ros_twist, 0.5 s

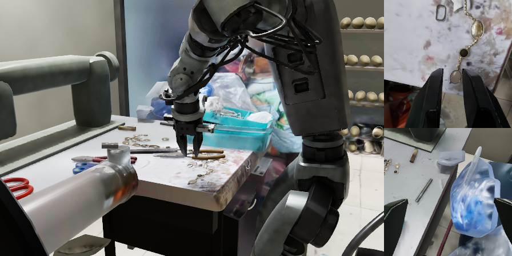R 311 -261 219, 73 35 -59, 43 -90 -1, 82. L 154 190 60, 7 -31 -95, -97 -25 1, 17. Camera -154 808 311, 43 -86 -28, -90 -44 0

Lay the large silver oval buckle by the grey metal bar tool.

right_twist: {linear: {x: 0.000, y: 0.000, z: 0.000}, angular: {x: 0.00, y: 0.00, z: 0.00}}
right_gripper: {position: 0.082}
left_twist: {linear: {x: -0.057, y: 0.102, z: 0.026}, angular: {x: -0.25, y: -0.06, z: 0.06}}
left_gripper: {position: 0.017}
